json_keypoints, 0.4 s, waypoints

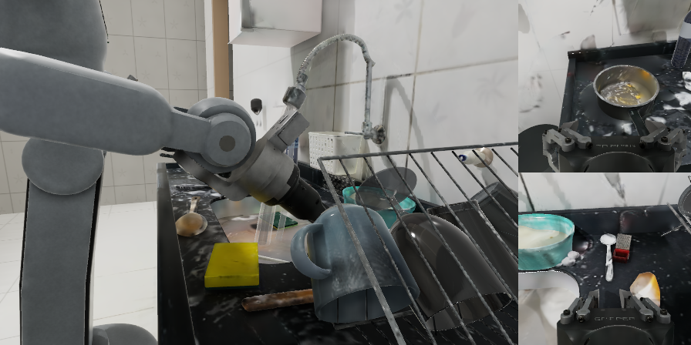R 442 -512 28, 76 -16 -63, -21 -98 0, 31. L 296 356 159, 78 -18 -60, -23 -97 -2, 102. Camera 105 -843 245, 41 89 -20, 91 -42 0
{"right": {"points": [351.0, -492.9, 104.1, 447.2, -487.2, 28.1, 436.5, -537.3, 28.1]}, "left": {"points": [202.5, 377.7, 230.3, 282.2, 297.2, 157.7, 310.6, 415.6, 159.8]}}

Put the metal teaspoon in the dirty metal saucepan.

{"right": {"points": [400.5, -502.5, 102.1, 496.1, -496.2, 25.2, 485.1, -547.2, 25.2]}}
